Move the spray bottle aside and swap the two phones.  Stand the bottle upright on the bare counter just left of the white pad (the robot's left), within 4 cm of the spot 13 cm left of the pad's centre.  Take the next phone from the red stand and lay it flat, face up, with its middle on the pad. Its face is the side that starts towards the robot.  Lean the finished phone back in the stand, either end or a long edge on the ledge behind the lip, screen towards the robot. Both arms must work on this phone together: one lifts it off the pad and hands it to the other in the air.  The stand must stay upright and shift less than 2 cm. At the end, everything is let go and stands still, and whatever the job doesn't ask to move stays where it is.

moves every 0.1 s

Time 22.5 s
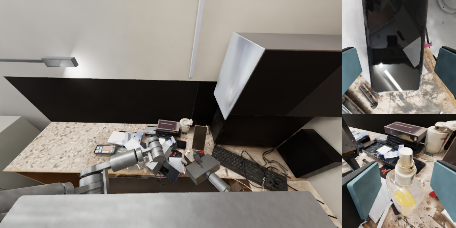C545 R528666329456541580587499549054e596636218 L489688319511599502444508418082e429617283 E500545

R493507515500500500495 L505517498e511506487
R494506513 L502513499e510506487
R496504509 L502509498
R497503506 L501506499
R498502503500500500494 L501503499500500500494
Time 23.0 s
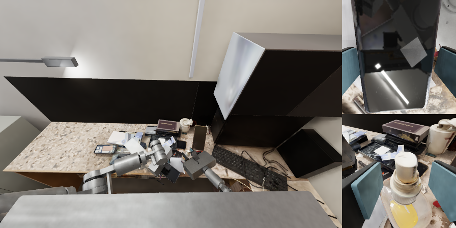C545 R526668334456541580587500549049e593637223 L491693319511599503444508417081e433619280 E500545

R499500501500500500494 L500501500500500500494
R500500500500500500487 L500501500500500500487
R500501500500500500487 L500501499500500500487
R500501500500500500487 L499501499500500500489
R500501500500500500487e506501503 L500501500500500500494
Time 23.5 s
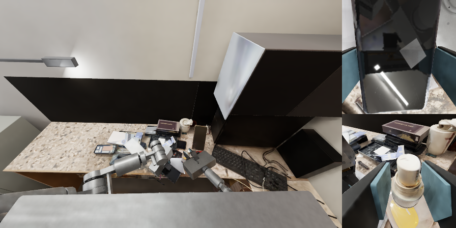C545 R525668334456541580587500548029e593637224 L492693319512599503444509417074e433619280 E500545

R500497500500500500487e508501505 L500496500500500500494e503502496
R500493500500499500489 L500490500500500500494e502502496
R500487500500500500490 L501484500500500500504
R500484500501500500494 L501479500
R499486500501500501494 L501482501
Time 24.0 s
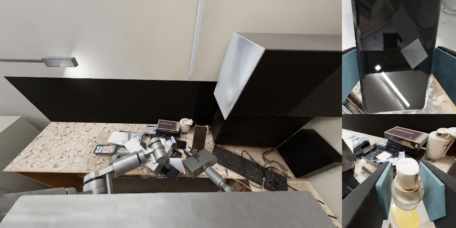C545 R525662334455541580587501549026e596638226 L490687318511599502444508417074e433619279 E500545

R501491500500500500494 L500487501
R500496500500500500504 L500493500
hold
hold
hold
R495500499500499500500 L493497502500498499500
